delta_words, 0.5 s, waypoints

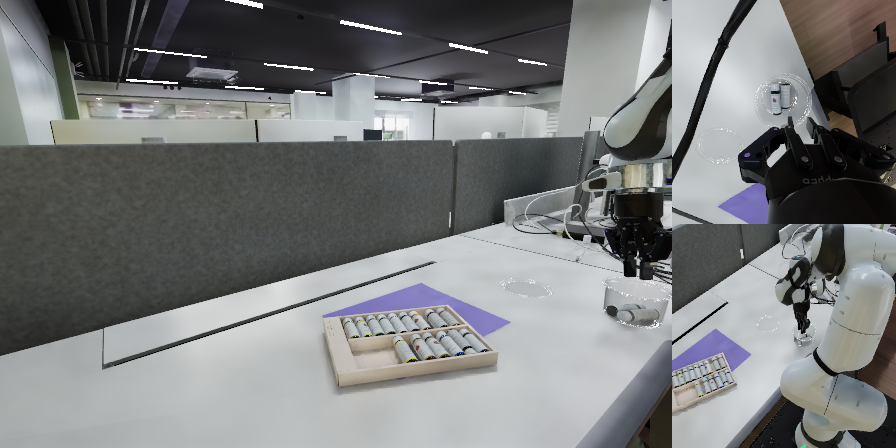R 616 268 641, 1 98 -19, 5 -19 -98, 30. Camera 383, -1 23 97, 100 3 0

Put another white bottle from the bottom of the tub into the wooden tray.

R right 5 down 12 away 1 ccw 1 open 1
